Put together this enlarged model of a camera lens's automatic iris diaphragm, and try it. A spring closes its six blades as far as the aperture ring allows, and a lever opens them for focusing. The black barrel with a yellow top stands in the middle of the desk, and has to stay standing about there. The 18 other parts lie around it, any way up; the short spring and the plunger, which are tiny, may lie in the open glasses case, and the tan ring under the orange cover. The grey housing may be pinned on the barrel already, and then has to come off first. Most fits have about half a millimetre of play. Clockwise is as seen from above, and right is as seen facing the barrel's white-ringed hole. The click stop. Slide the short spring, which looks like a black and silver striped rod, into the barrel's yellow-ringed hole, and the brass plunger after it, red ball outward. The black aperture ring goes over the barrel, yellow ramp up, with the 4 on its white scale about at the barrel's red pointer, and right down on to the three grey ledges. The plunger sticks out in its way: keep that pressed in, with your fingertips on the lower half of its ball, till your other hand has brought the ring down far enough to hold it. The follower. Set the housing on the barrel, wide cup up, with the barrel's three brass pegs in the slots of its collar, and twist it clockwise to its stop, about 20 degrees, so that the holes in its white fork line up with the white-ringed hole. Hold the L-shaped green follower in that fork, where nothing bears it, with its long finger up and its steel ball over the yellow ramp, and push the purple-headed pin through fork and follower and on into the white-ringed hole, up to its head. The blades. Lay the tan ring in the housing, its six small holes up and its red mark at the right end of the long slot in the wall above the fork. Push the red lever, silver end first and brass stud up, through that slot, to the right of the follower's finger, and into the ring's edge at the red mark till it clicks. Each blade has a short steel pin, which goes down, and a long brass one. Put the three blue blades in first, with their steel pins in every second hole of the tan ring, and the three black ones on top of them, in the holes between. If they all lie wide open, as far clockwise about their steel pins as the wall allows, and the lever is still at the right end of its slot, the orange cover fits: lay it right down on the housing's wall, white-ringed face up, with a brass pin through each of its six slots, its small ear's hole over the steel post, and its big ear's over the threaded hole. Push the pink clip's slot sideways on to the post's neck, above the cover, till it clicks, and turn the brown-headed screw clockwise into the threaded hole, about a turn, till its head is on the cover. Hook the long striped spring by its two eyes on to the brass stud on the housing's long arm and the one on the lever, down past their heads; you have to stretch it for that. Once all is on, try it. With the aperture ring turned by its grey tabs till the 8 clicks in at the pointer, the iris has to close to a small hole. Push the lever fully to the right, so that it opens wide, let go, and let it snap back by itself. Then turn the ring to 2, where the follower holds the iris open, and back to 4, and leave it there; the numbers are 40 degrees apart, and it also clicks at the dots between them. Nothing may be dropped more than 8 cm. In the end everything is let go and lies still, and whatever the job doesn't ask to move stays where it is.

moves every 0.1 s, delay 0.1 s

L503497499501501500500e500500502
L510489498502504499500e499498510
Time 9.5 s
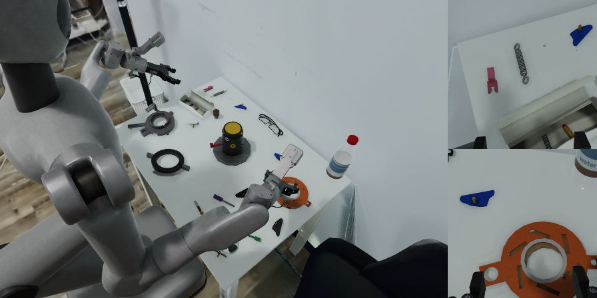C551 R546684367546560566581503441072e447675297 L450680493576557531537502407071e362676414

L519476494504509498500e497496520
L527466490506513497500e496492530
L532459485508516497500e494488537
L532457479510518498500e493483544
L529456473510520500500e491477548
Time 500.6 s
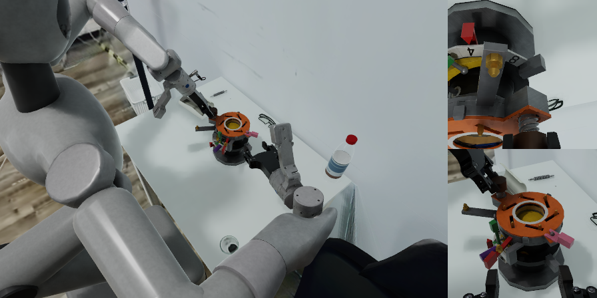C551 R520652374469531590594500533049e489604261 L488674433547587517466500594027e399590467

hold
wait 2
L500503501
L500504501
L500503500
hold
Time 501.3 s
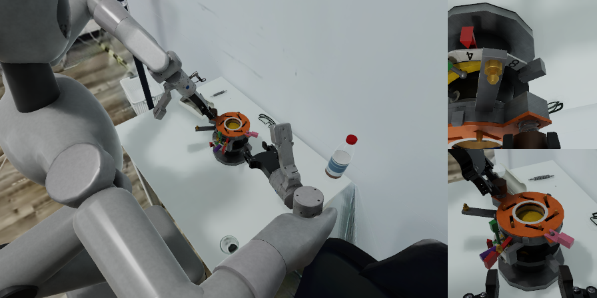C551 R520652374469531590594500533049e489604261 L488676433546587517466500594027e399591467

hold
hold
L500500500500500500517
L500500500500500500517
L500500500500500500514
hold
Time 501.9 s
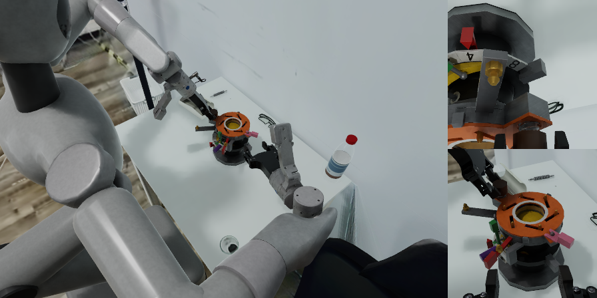C551 R520652374469531590594500533049e489604261 L488676433546587517466500594041e399591467

hold
hold
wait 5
L503501501
L505502502
L505503502
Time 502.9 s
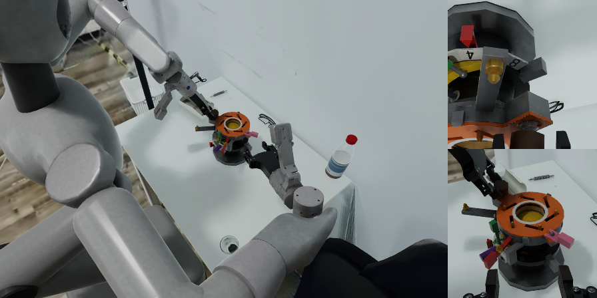C551 R520652374469531590594500533049e489604261 L489676433547587517466500594042e400591466

L505503502
L504502502500500499500
hold
hold
hold
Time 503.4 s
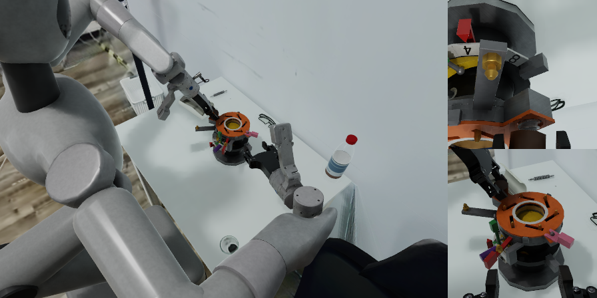C551 R520652374469531590594500533049e489604261 L491677434547586517466500594042e401592466

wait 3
L499500500
hold
L499501500500500500484
L500500500500500500484
L500500500500500500490
hold
hold
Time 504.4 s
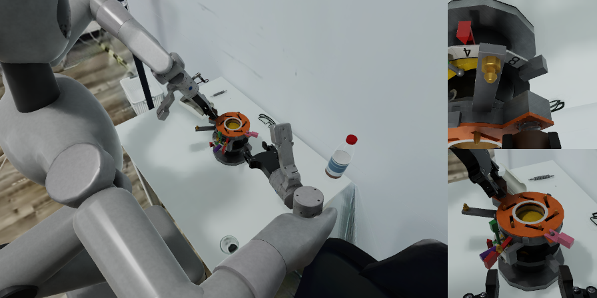C551 R520652374469531590594500533049e489604261 L490677434547586517466500594028e400592466

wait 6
L500500500500508500500
L500500499500516500500
L499500500500518500500
L500500500500518500500
L500500501500517501500
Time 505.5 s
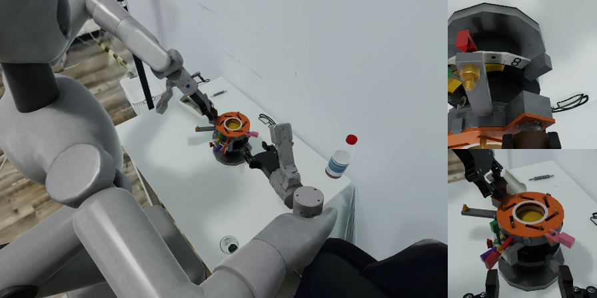C551 R520652374469531590594500533049e489604261 L490677433550586506489500599028e396591468

L500500501500517501500
L500500501499517500500
L500500501499517500500
L500500501500518500500
L500500501500518500500
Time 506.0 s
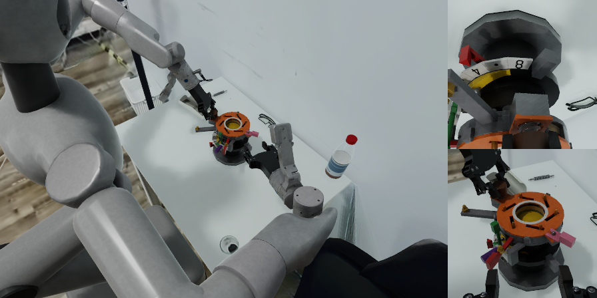C551 R520652374469531590594500533049e489604261 L491677433549587488523500597028e392591469

L500500501500517500500
L500500501500517500500
L500500501500517500500
L500500501500517500500
L501500502501518500500
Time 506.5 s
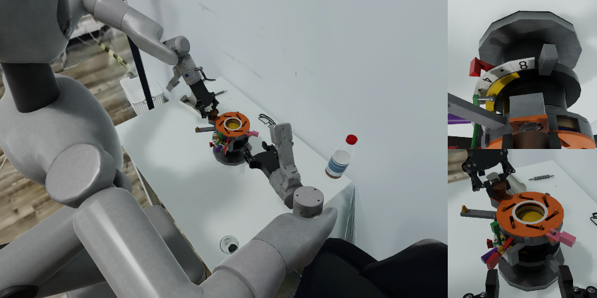C551 R520652374469531590594500533049e489604261 L490677432542586472554501584028e393589468

L501500502501518500500
L501500501501518500500
L501500501500518500500
L501500501500518500500
L501501501501517500500
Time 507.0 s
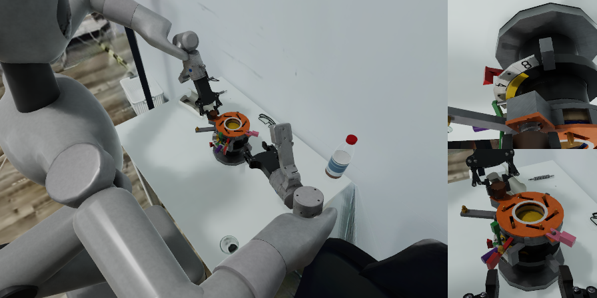C551 R520652374469531590594500533049e489604261 L490677432530586459580500560028e398587466

L500502501501517500500
L500502501500518500500
L501502501500510500500
L501502501
hold
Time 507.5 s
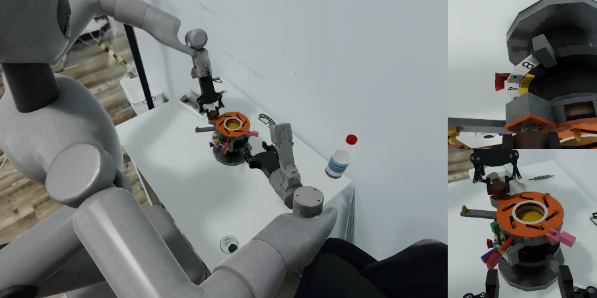C551 R520652374469531590594500533049e489604261 L490678432519586453592500538028e405588463

hold
L501500500500500500516
L501500500500500500516
L500500500500500500510
hold
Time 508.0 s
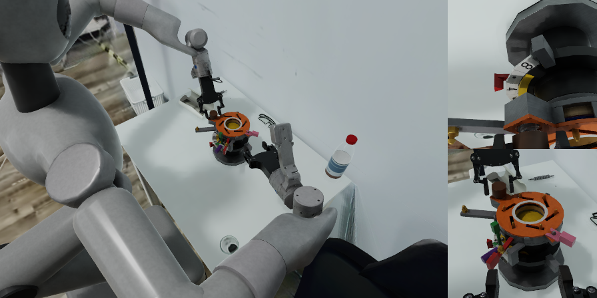C551 R520652374469531590594500533049e489604261 L490678432519586453592500539042e405588463

hold
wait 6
L501500500500492500500
L501500500500484500500
L500499501500481500500
L500498500500481500500
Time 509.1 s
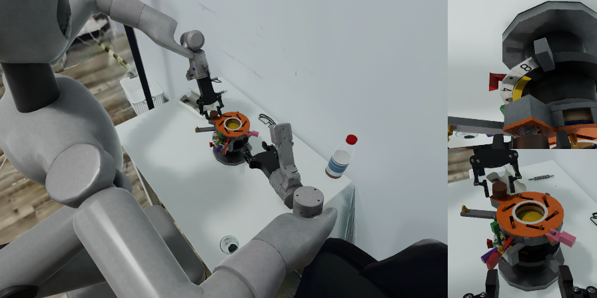C551 R520652374469531590594500533049e489604261 L490678432526587457585500553043e402587465

L501497499500482500500
L502496499500482499500
L502496499500482499500
L502496498500482499500
L502497498500482499500
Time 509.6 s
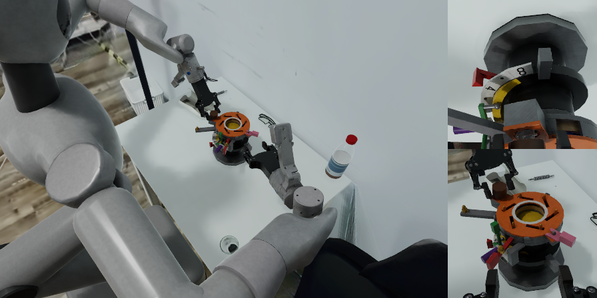C551 R520652374469531590594500533049e489604261 L490678433539587470561500579043e395587467

L501498498500482499500
L501497498499482499500
L501497498499482500500
L501497499500482500500
L501497498500482499500
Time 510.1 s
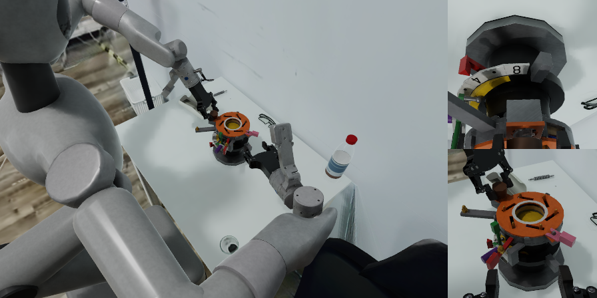C551 R520652374469531590594500533049e489604261 L490678434547587485529500596043e392590469

L502498498500482499500
L502498498500482499500
L502497497500483499500e507507499
L502497497500483500500
L502498497500482500500
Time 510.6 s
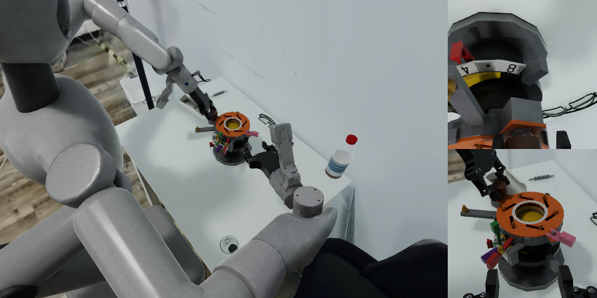C551 R520652374469531590594500533049e489604261 L490678435549587503494500600043e394593469

L502498497500482499500
L502498497500482499500
L502498497500482499500
L503497497500491499484
L503498497499499500484
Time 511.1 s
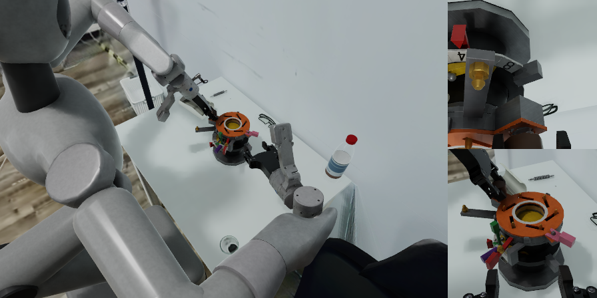C551 R520652374469531590594500533049e489604261 L490678435546587519462499593040e401594467

L502498499499500500489
L502497499
L502497499
L502497499
L502497499500500499506
L502497499
L502498499
